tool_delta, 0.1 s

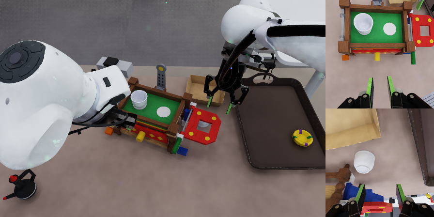R 187 649 525, -23 86 -46, 90 1 -43, 62. L -101 520 367, 25 91 34, 93 -13 -33, 30. Camera 743, 0 78 63, 100 0 0

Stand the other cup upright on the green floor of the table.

R517479510501501504510 L500500500500500500501
